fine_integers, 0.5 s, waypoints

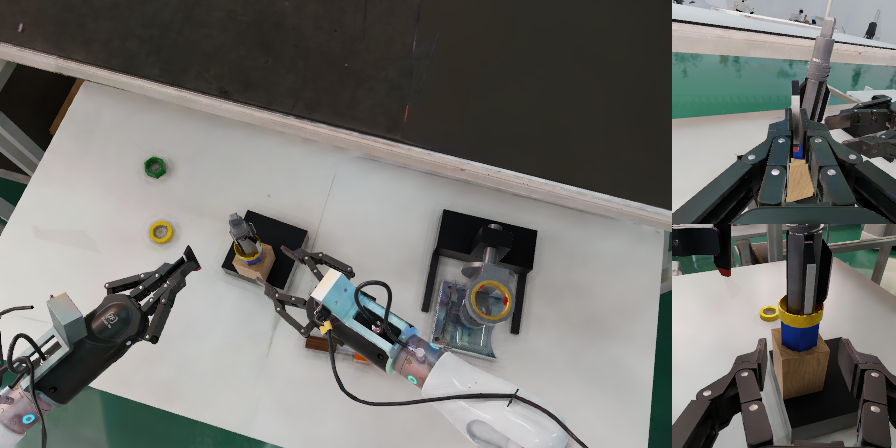R 436 142 135, 41 87 -27, 91 -42 1, 56. L 399 259 191, 83 -56 1, -55 -82 17, 6. Camera 232 5 931, 34 7 -94, 20 -98 0
43631,14230,13523,-17580,-11326,-13413,5564,39895,25863,19055,18601,-3936,17789,586

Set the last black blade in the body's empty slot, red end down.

43647,14227,13535,-17582,-11315,-13409,5606,40901,21941,18593,18194,-2794,21199,0
